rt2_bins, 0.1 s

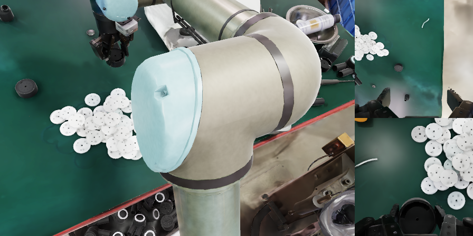R 664 -72 117, -11 -7 -99, -53 85 0, 58. L 372 322 447, 51 0 -86, -2 100 -1, 87. Camera 82 7 781, 44 -26 -86, -28 -95 14

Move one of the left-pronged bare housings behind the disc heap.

0 130 135 115 127 128 127 124 128 128 128 128 128 128 1
